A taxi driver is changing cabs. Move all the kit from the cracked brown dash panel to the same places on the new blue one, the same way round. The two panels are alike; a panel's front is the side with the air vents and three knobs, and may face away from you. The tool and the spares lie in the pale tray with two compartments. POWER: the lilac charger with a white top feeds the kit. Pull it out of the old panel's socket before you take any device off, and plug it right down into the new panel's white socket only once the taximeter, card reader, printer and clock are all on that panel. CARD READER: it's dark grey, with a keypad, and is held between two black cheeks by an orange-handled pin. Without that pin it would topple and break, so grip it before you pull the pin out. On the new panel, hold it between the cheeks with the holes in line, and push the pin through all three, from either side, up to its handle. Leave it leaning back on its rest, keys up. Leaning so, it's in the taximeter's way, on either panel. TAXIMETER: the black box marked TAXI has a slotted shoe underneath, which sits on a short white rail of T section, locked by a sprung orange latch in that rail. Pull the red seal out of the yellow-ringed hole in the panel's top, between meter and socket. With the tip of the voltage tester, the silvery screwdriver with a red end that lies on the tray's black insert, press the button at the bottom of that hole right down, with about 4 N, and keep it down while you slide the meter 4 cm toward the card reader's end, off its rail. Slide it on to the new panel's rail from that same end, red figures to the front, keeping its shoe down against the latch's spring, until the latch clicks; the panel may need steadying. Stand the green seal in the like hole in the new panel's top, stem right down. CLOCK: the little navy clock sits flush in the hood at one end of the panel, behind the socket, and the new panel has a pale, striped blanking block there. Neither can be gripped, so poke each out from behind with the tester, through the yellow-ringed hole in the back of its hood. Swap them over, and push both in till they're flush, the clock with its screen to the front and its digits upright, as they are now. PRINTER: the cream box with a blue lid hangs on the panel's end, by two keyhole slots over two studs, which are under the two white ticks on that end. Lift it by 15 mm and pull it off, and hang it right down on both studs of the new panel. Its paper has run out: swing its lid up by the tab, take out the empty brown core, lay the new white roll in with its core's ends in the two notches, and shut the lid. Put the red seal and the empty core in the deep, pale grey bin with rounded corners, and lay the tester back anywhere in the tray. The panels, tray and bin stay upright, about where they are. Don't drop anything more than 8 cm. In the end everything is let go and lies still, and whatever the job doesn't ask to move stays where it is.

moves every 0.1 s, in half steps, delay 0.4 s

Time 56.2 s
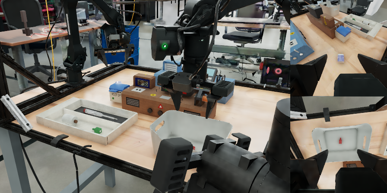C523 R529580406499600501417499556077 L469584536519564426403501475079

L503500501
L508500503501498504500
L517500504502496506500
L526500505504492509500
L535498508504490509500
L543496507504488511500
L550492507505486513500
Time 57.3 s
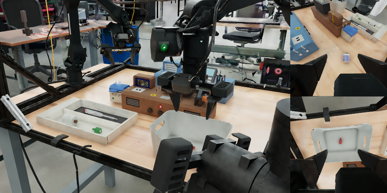C523 R528580406500600501417499556079 L477584537519568429406493468079

L570480486502480510500
L568478481499480509500
L566476477497480508500
L561476475496480506500
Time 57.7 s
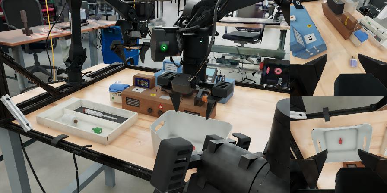C523 R528580406500600501417499556079 L489581537522572434411486456079

L556476472496482506500
L551476472496484506500
L544478475495486504500
L535484478495488504500
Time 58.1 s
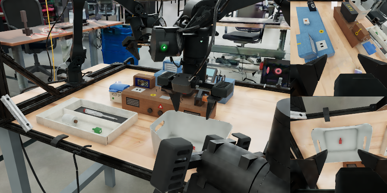C523 R528580406500600501417499556079 L503577533526573437420480444079

L526488484496492501500
L514494491
L505498496
hold
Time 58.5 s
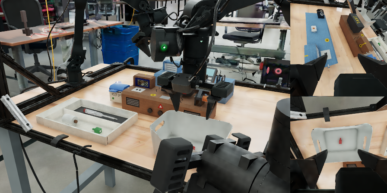C523 R528580406500600501417499556079 L512572527531572438427476436079

hold
hold
hold
L504500500500498500500
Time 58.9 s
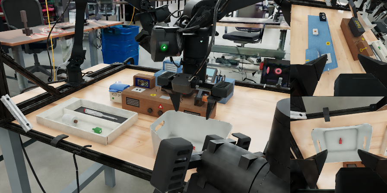C523 R528580406500600501417499556079 L515571526532572438429475434079

L511500494498496501500
L520502484497494503500
L529502476493492505500
L537500469491488504500
L545500460489486504500
L548498452487486505500
L551498442485486506500
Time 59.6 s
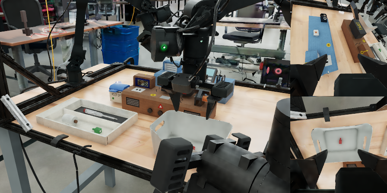C523 R528580406500600501417499556079 L518572524533571438431473433079

L551496436483484506500
L550496428479484508500
L548492422477484507500
L544490419476486509500
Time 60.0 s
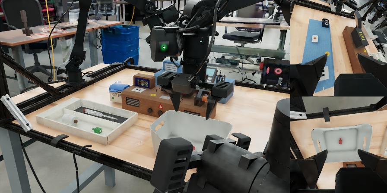C523 R528580406500600501417499556079 L527572515537567436439466429079

L539490417476488509500
L532490415476488509500
L525488418474490510500
L518488423475492512500
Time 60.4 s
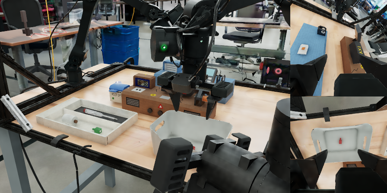C523 R528580406500600501417499556079 L536571500541560431449453428079

L514488430478494510500
L511490438482496509500
L506492448484498508500
L504494464488498507500
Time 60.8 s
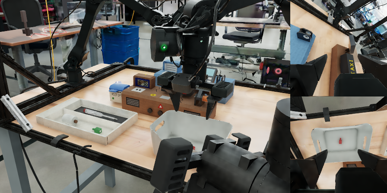C523 R528580406500600501417499556079 L542569483543551425459438434079

L503496480493498505500
L501500491
L499500498
hold
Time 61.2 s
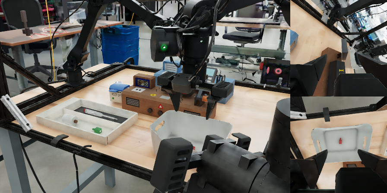C523 R528580406500600501417499556079 L544568471543544421464428441079

hold
hold
hold
hold
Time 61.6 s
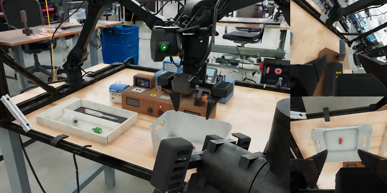C523 R528580406500600501417499556079 L544567470543543420466426442079

L504502494500500500460
L507504489498500501460
L507506485497502499471
L507506485500502500491
L506504487
L505504490
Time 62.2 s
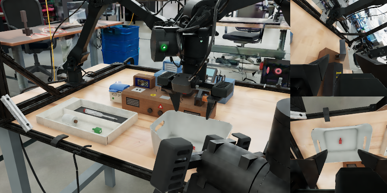C523 R528580406500600501417499556079 L545568469543543420466426442057

L505504490
L505506490
L505504492
L503504492
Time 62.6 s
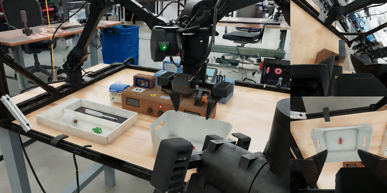C523 R528580406500600501417499556079 L546569466542543420465426443039

L504504494
L505504492
L505504492
L505504492
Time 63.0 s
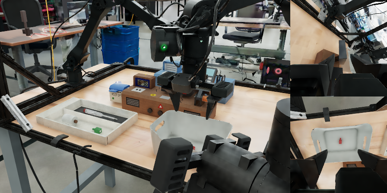C523 R528580406500600501417499556079 L547570465542543420465426442039

L503502492
L504502494
L504502494
L502502495
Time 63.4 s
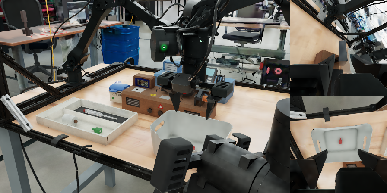C523 R528580406500600501417499556079 L548570463542543420465426442039

L502504493
L500504496497500499461
L502502499497500499461
L500502500500500500475
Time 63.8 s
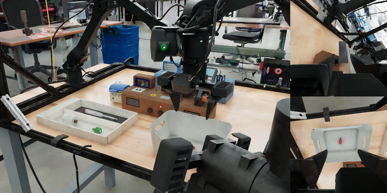C523 R528580406500600501417499556079 L548571462542543420465426442039

L499500498500500500483
L500500500500500500483
L500500500500500500483
hold
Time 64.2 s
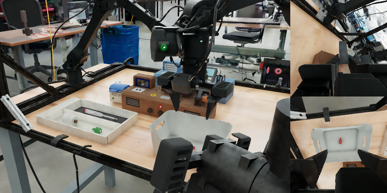C523 R528580406500600501417499556079 L548571461542542419465425443018

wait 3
R502498506498504501500
R504490518496516506500
R510480533493532511500
R516472547491548516500
R523468560489560517500
R530466568486570520500
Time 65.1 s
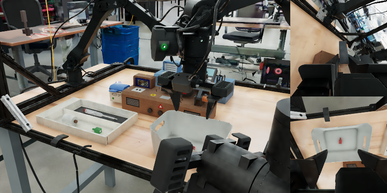C523 R529580407499600500418499558079 L548571461542542419465426443018

R540466571483576523500
R546470570480580527500
R551474566478580527500
R553480561478578527500
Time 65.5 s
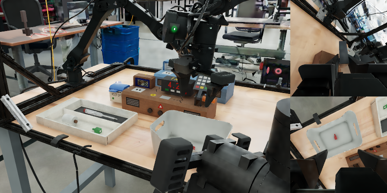C523 R532574417487599496444496582079 L548571461542542419465426443018

R553486555478574527500
R548490548479568525500
R544496537481560522500
R537498529483548522500
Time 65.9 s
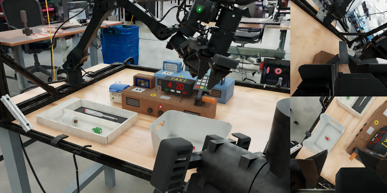C523 R541567431467594497496502600079 L548571461542542419465426443018

R527500520487536518500
R516502513493520509500
R506502504497508503500
hold
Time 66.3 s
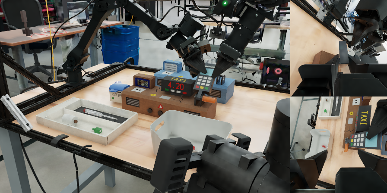C523 R550565441451587504539518590079 L548571461542542419465426443018

hold
hold
hold
R500526500500500500460
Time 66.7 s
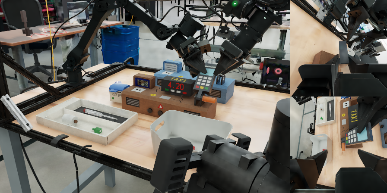C523 R553565443447584506549525583079 L548571461542542419465426443018

R500554500500500500460
R500566500500500500465
R499566498500500500484
R491554499501500502494
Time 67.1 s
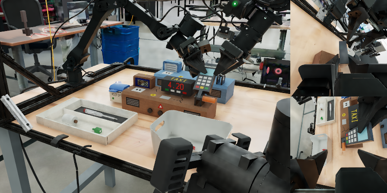C523 R553566443447584506549525583073 L548571461542542419465426443018

R481542501
R475536503
R475534503
R486522503
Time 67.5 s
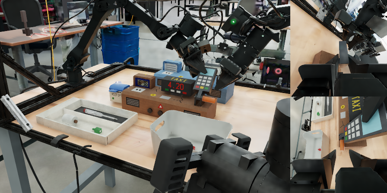C523 R553578442446584506549525584032 L548571461542542419465426443018

R494510500
R496506501
R496506501
R498504501499500498469
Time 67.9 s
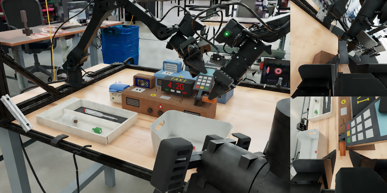C523 R549585443446584506548525584032 L548571461542542419465426443018

R499502498499500498469
R500498500500500500482
R500500500500500500486
R500500500500500500486
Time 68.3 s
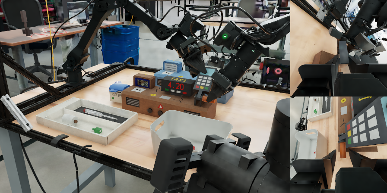C523 R548587443446584506549525584025 L548571461542542419465426443018

R500500500500500500486
R514500492
R526500484
R528502483
R523500487
R517500489
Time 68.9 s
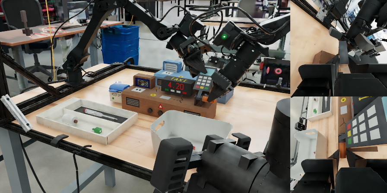C523 R548587443446584506549525584015 L548571461542542420465426443018

R514500492
R511502494
R509500495
R509498495
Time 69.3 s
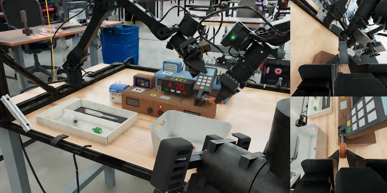C523 R553587440446584506549525584016 L548571461542542420465426443018

R509500495
R509500495
R507500495
hold
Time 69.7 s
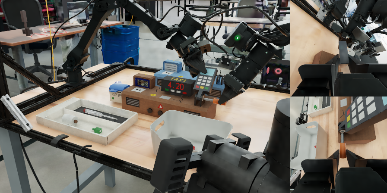C523 R555587439446584506549525584016 L548571461542542420465426443018

hold
hold
hold
L500488500
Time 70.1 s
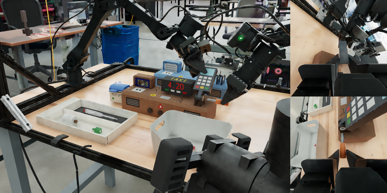C523 R557587438446584506549525584016 L548571461542542420465426443018

L500476500
L500468500
L500468500
L498470501
L498472501
L500482500
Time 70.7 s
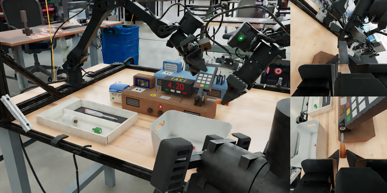C523 R557587438446584506549525584016 L548569461542542420465425443018

L500494500
hold
hold
hold
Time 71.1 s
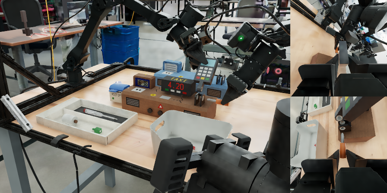C523 R557587438446584506549525584016 L548563461542542419465425443018

hold
L502488516499496503490
L504458562493484511490
L503420621488470519490
L490394666480456527490
L466384688475450531490
L440386687472446532490
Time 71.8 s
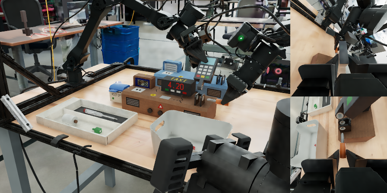C523 R557587438446584506549525584016 L549561464543542420468425443018

L421398671471448530490
L417416643471452526490
L426440603475464520490
L449466558485478510490
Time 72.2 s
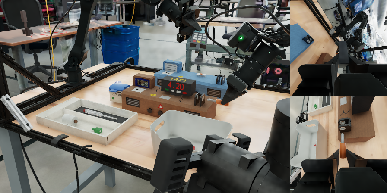C523 R557587438446584506549525584016 L545540497559541431500414449018

L478488521495492504490
L495500504
hold
hold
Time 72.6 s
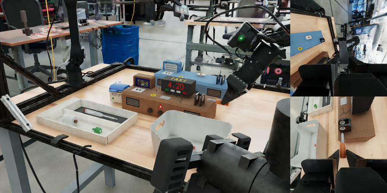C523 R557587438446584506549525584016 L531523523572540444526409470018

hold
L500524511499496509490
L491586540494486530490
L473666576488474560490
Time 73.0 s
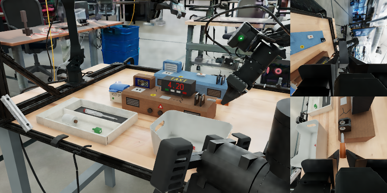C523 R557587438446584506549525584016 L529522525573540445528408471018

L436726597481466584490
L387746592474462600490
L344732568466462603490
L319694536460462598490
L324642503460468586490
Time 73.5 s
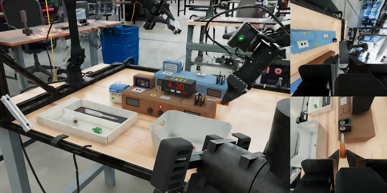C523 R557587438446584506549525584016 L525544535566556450555419481018

L356590482465476567490
L409546481477486541490
L462516491489494517490
L492502497
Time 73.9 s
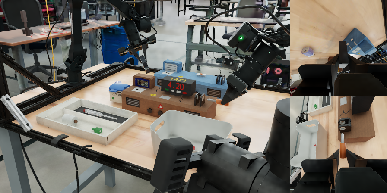C523 R557587438446584506549525584016 L493586546531579447595472515018

hold
hold
hold
hold
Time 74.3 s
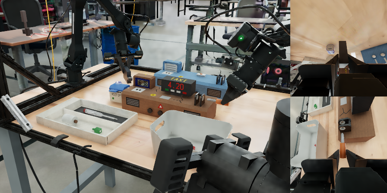C523 R557587438446584506549525584016 L478594543517577438597499525018

L500512500
L500524500
L497530499503500501490
L499528498
L499520498
L499510498
L497506499
